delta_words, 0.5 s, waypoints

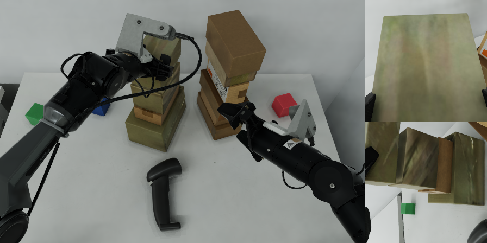R 117 501 328, -54 43 73, 52 85 -12, 94. L -59 490 493, 30 58 76, 93 -1 -36, 74. Camera 779, 2 83 55, 100 -3 0

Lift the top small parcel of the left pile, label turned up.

R left 44 up 32 away 22 tipaway 4 cw 6 tipleft 14 L left 4 up 47 near 13 tipnear 1 ccw 3 tipright 7 close 40
